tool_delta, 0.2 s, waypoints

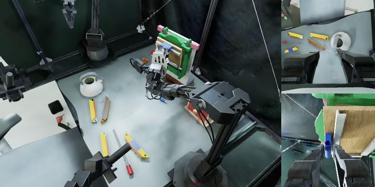R 113 505 692, 29 -12 95, 12 99 9, 12. L -318 431 778, -8 88 -47, -39 40 83, 34. Camera 794, -1 76 65, 100 1 0

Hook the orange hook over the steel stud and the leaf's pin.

R499506499500500500488 L500500500500500500501
